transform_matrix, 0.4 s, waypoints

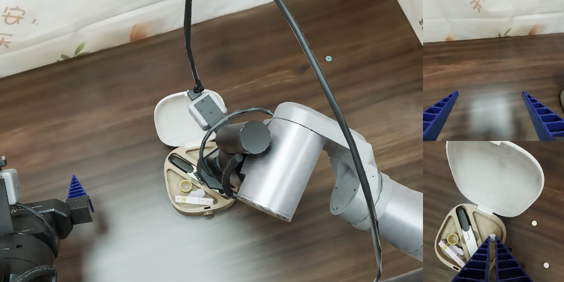R 414 -62 69, 44 16 -88, 34 -94 -1, 9. L 439 218 115, 81 -13 -57, -14 -99 2, 103. Camera 153 38 881, 34 -11 -94, -31 -95 0
right matrix: 0.833 0.338 0.439 0.414 0.296 -0.941 0.163 -0.062 0.468 -0.006 -0.883 0.069; gripper: 0.009
left matrix: 0.564 -0.144 0.813 0.439 -0.066 -0.989 -0.129 0.218 0.823 0.019 -0.567 0.115; gripper: 0.103

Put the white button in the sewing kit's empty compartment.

right matrix: 0.830 0.342 0.441 0.413 0.298 -0.940 0.166 -0.061 0.472 -0.006 -0.882 0.057; gripper: 0.003
